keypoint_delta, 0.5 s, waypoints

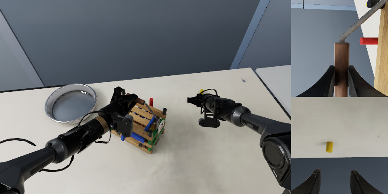R 258 645 535, 10 68 73, -99 2 11, 36. L -43 513 426, 65 20 73, -10 98 -18, 18. Camera 746, 0 76 65, 100 0 0

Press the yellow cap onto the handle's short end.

R491538570561489467581496499 L500500500501486502498514498
